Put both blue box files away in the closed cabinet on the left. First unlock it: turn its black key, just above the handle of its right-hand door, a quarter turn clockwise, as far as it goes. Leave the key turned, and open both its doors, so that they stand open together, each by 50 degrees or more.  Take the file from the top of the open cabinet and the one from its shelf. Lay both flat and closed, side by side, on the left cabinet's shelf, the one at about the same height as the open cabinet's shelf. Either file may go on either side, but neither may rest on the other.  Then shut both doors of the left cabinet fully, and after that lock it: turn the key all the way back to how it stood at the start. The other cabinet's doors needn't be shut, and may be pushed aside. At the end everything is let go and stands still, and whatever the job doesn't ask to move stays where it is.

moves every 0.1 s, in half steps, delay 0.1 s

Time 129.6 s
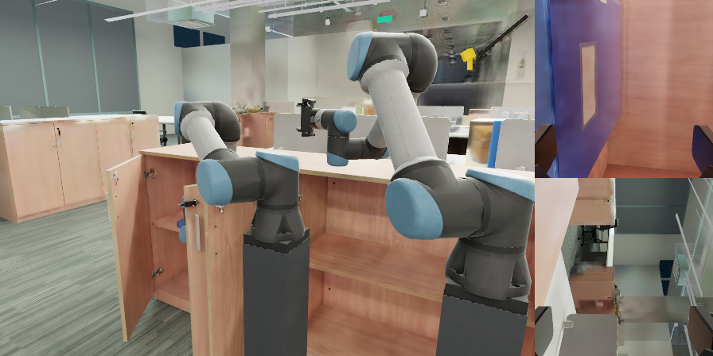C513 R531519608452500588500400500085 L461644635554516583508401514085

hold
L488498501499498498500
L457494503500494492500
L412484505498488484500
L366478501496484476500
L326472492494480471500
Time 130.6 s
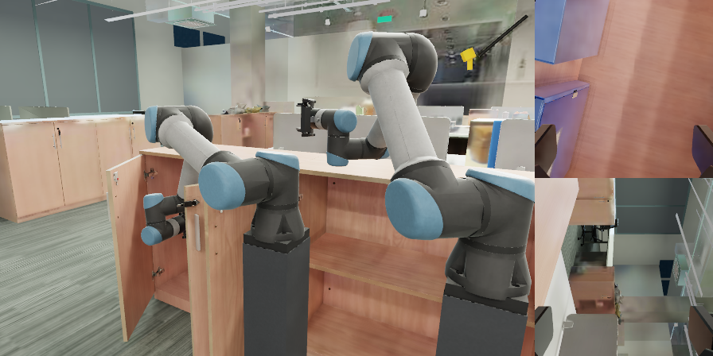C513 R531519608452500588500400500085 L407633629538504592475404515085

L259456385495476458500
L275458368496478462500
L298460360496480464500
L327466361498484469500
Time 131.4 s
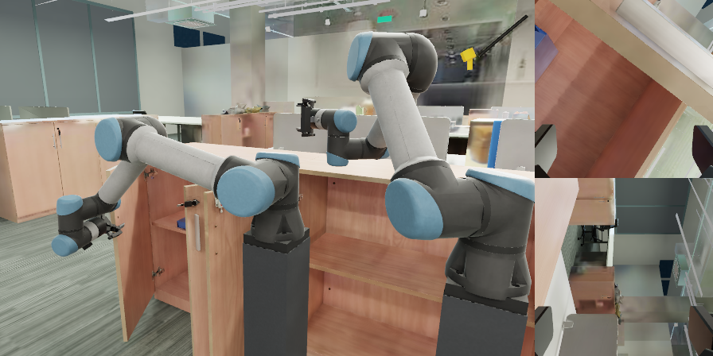C513 R531519608452500588500400500085 L343617588517497598439421508085

L498510492
L504512499
L502510499
L502510499
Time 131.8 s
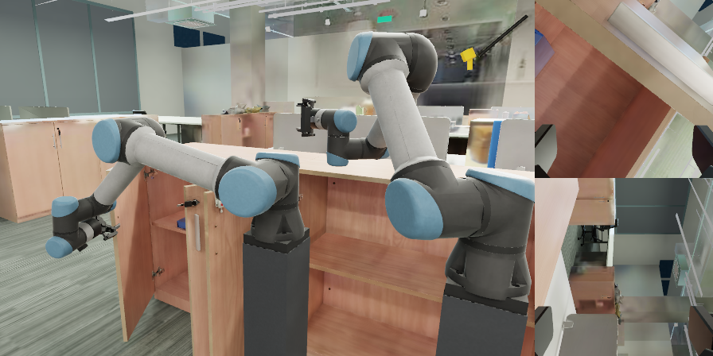C513 R531519608452500588500400500085 L342617587517497598439421508085

L502506499
L502504499
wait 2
L499498502498500494500
L495484512496502485500
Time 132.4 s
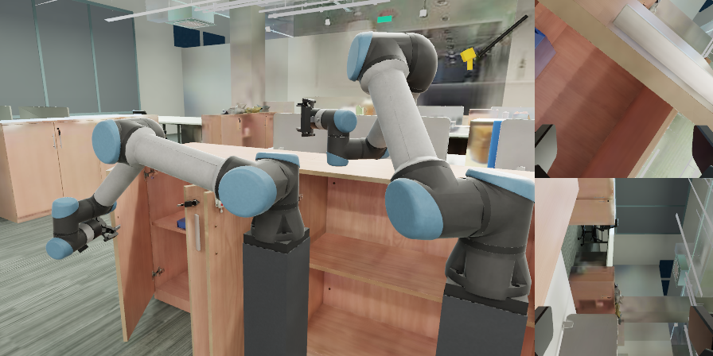C513 R531519608452500588500400500085 L342618587517497598438422508085

L490466524494502469500
L487446535490502455500
L484428542489502445500
L484414548488504439500
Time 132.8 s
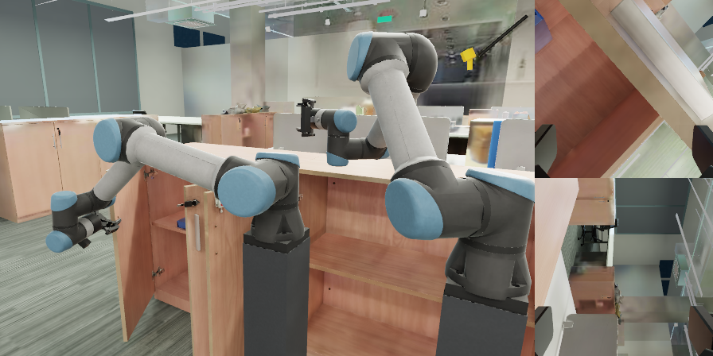C513 R531519608452500588500400500085 L340611592518498598420441513085

L485406552486504435500
L487404551485502436500
L490406546486502440500
L492416539488502447500
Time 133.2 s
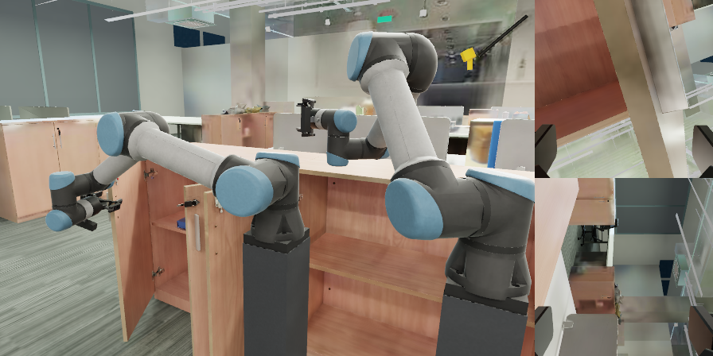C513 R531519608452500588500400500085 L338596600519500598404480519085

L494430531491502459500
L498450521496500476500
L499470511499500490500
L497480505
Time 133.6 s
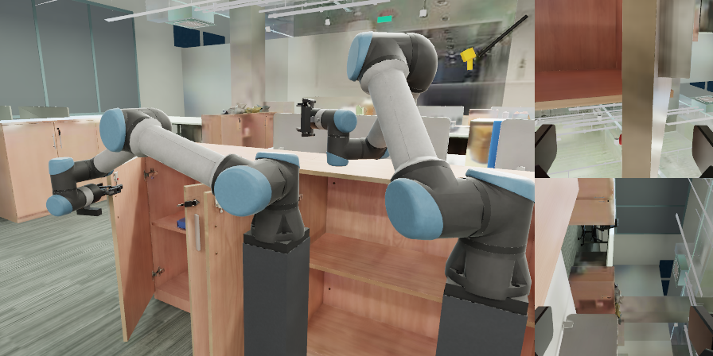C513 R531519608452500588500400500085 L338589604520500598402501520085

L497486503
L499488502
L499490502
L498490501
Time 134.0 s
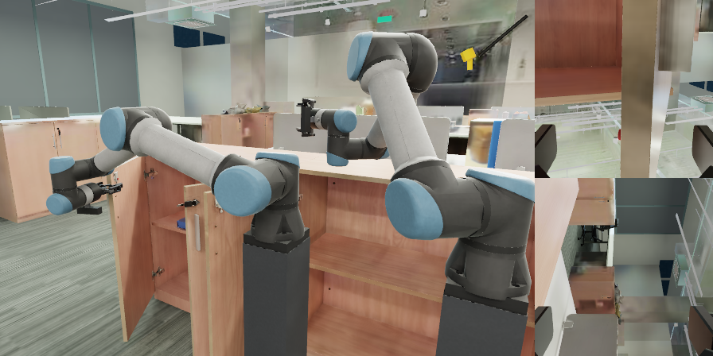C513 R531519608452500588500400500085 L338588604520500598402501520085

L498492501
L500496500
hold
hold
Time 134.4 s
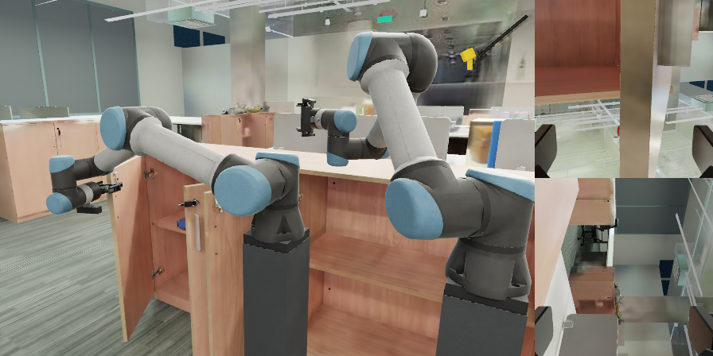C513 R531519608452500588500400500085 L338587604520500598402501520085

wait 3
L510500508
L520500513
L529498517
L529498515
L519500509
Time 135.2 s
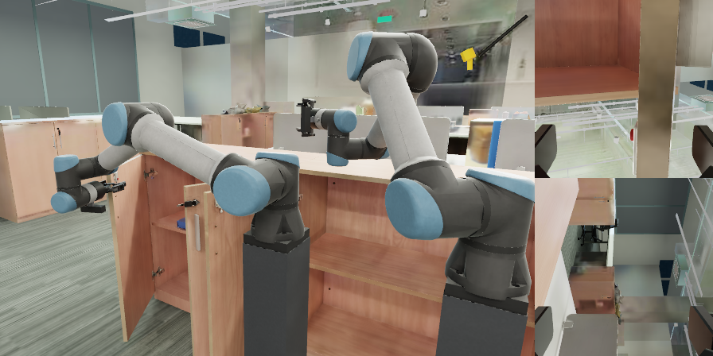C513 R531519608452500588500400500085 L342587607520500598402501520085

L520500505
L523500502
L530500502
L530500502501498502500
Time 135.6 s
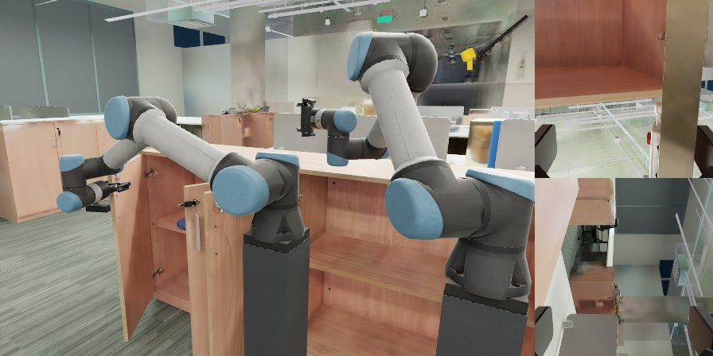C513 R531519608452500588500400500085 L346587607520500598402501520085

L532500502
L532500502
L532500502
L532500504500498500500
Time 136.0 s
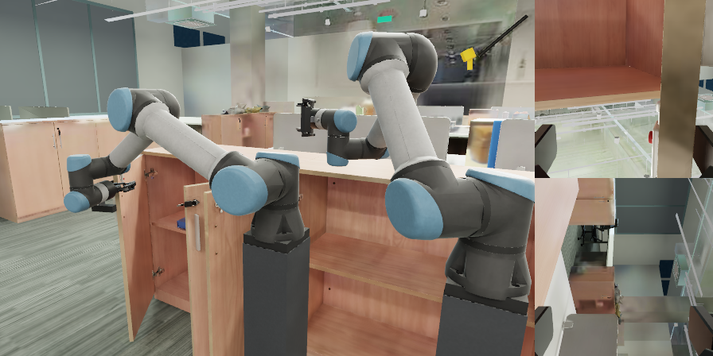C513 R531519608452500588500400500085 L352587608519500598402500519085

L532500504
L532500504
L532500504
L532500504500498500500
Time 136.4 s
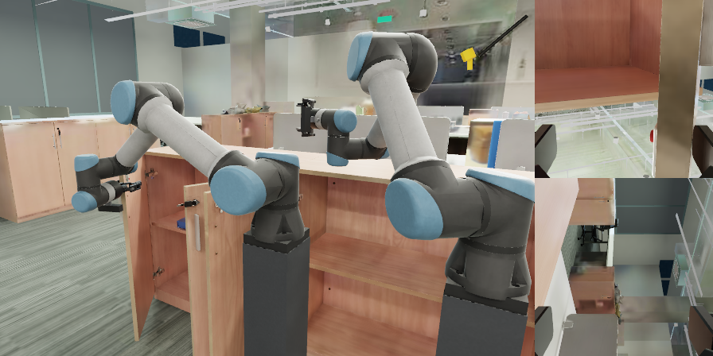C513 R531519608452500588500400500085 L358587608518500598402500518085

L533502506
L533502506
L531500506
L531500506
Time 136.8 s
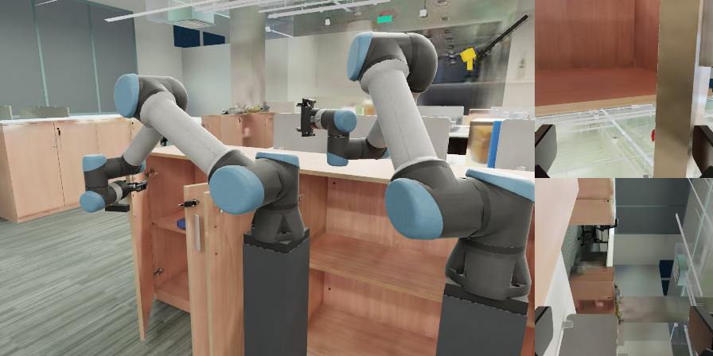C513 R531519608452500588500400500085 L363587609517500599401500517085

L531500506500498500500
L533502508
L531500508
L531500508
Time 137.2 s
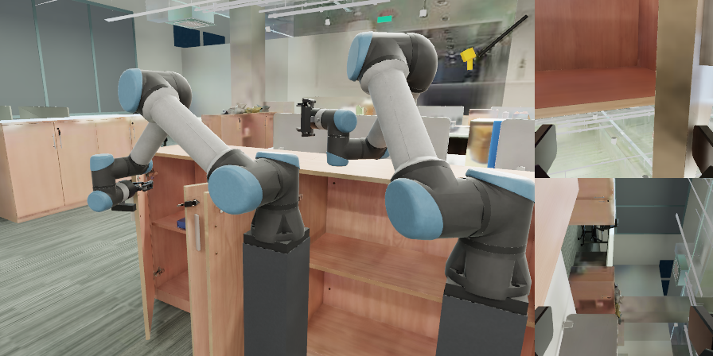C513 R531519608452500588500400500085 L369587610516500599401500516085

L531500508500498500500
L531502508
L532502510
L532500510
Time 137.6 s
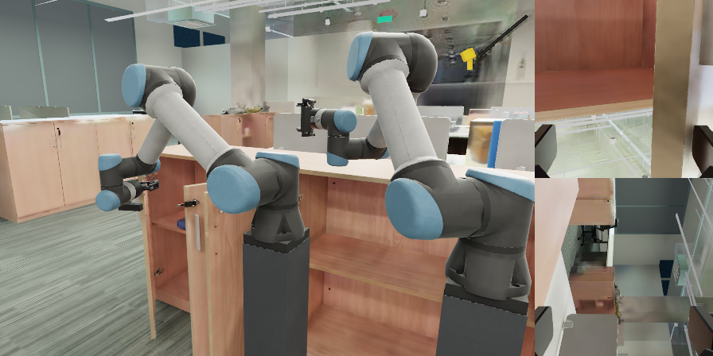C513 R531519608452500588500400500085 L374587612515500599401500515085

L532500510500498500500
L532500510
L530502511
L530502511
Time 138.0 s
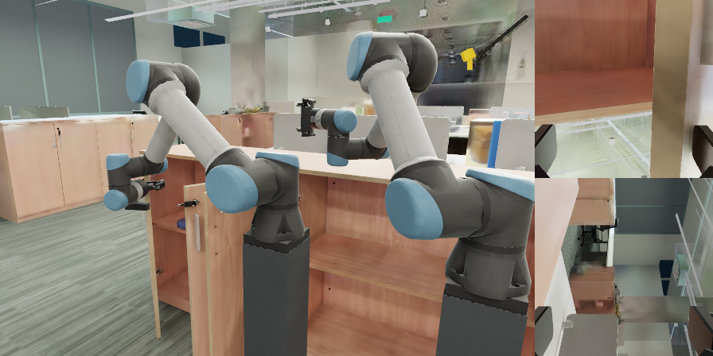C513 R531519608452500588500400500085 L380587613514500599401500514085

L530502511
L530500512500498500500
L530500512
L530500512
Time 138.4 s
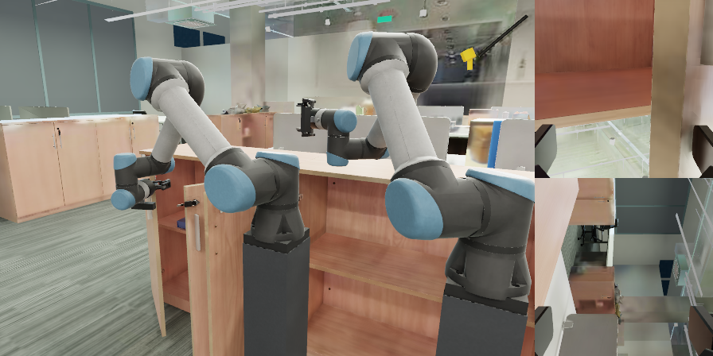C513 R531519608452500588500400500085 L385587616513500599401500513085

L528502513
L529502515500498500500
L529502515
L530500512
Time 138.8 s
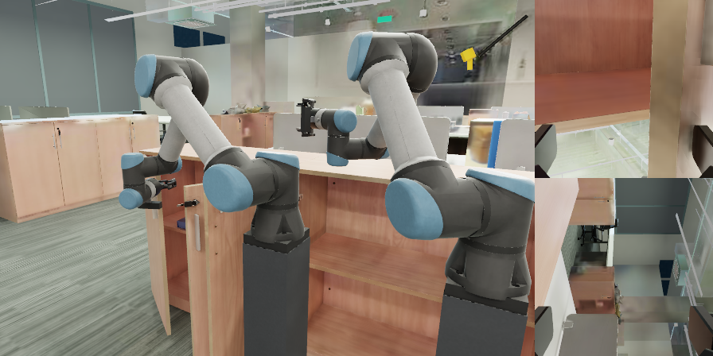C513 R531519608452500588500400500085 L391587618512500599401500512085

L528500513
L529500515
L529502515500498500500
L529502515
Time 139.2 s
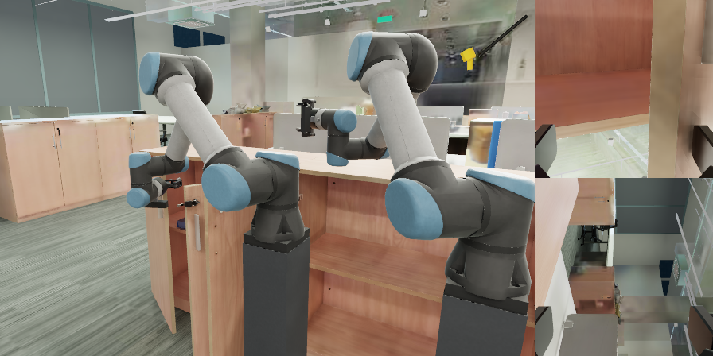C513 R531519608452500588500400500085 L396587621512500599401500512085

L529502517
L528500517
L528500517
L528502517
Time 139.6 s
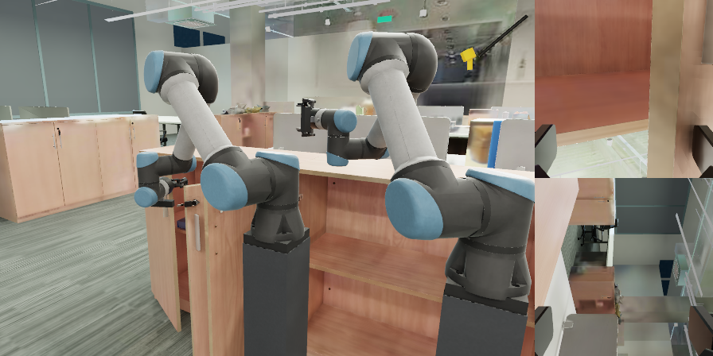C513 R531519608452500588500400500085 L401587623511500599401500511085

L528502517
L528502517
L528500517
L528502517
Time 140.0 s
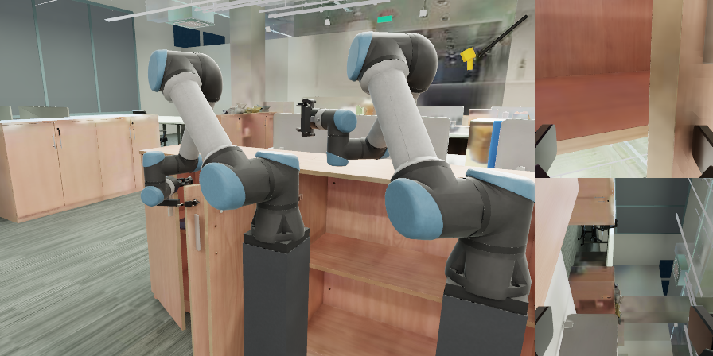C513 R531519608452500588500400500085 L406587627511500599401500511085

L526502518
L526502520
L526500520
L526500520
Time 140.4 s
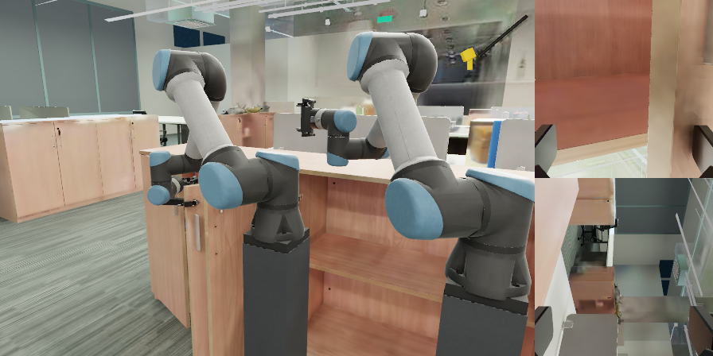C513 R531519608452500588500400500085 L410587630511500599401500511085

L526502520
L524502520
L524502520
L524500520
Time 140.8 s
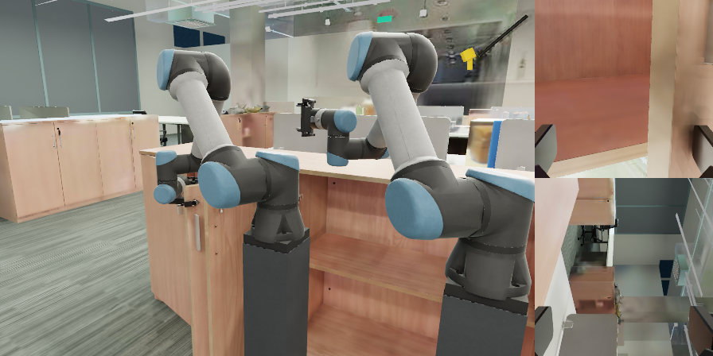C513 R531519608452500588500400500085 L414587634511500599401500511085

L524502520
L525502522
L525502522
L525502522
